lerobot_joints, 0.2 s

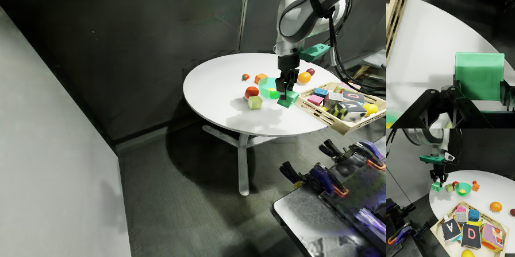R joints -15 20 12 -122 -9 124 -11, 490 -43 147, -29 -4 -95, -25 97 3, 48. Camera 130 531 549, 66 -24 -71, -42 -90 -8
{"j1.pos": -15.4, "j2.pos": 19.7, "j3.pos": 12.0, "j4.pos": -122.1, "j5.pos": -8.6, "j6.pos": 124.0, "j7.pos": -11.4, "grip.pos": 55}

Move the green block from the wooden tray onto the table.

{"j1.pos": -12.8, "j2.pos": 27.4, "j3.pos": 11.1, "j4.pos": -117.6, "j5.pos": -11.5, "j6.pos": 126.3, "j7.pos": -6.5, "grip.pos": 10}
